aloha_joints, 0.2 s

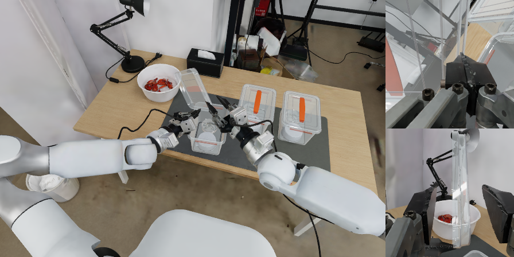R joints -145 -41 107 119 84 12 22, 546 80 367, 66 75 5, 75 -66 8, 41. L joints -56 -28 106 -121 -51 8 -30, 598 137 241, 90 -40 -18, -39 -54 -74, 2. Camera 37 7 924, 56 16 -81, 26 -97 -1
[-0.970, -0.486, 1.857, -2.113, -0.882, 0.137, -0.532, 0.02, -2.525, -0.722, 1.870, 2.068, 1.464, 0.204, 0.378, 0.41]

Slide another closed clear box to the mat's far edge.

[-0.970, -0.486, 1.857, -2.113, -0.882, 0.137, -0.532, 0.00, -2.530, -0.750, 1.870, 2.046, 1.467, 0.213, 0.393, 0.40]
